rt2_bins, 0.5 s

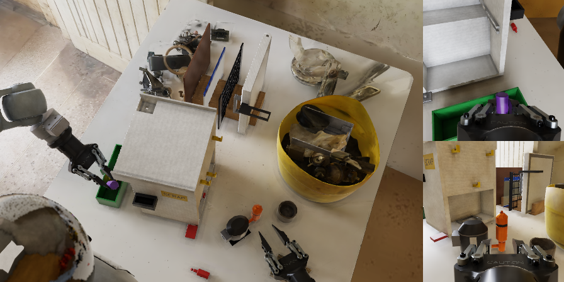R 382 -202 59, 55 80 -24, 82 -57 -1, 37. L 306 205 56, -6 -70 -71, -100 9 0, 22. Camera 43 -229 1156, 40 22 -89, 47 -88 0

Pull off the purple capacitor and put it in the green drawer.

0 128 128 128 128 128 128 162 128 128 124 126 128 127 173
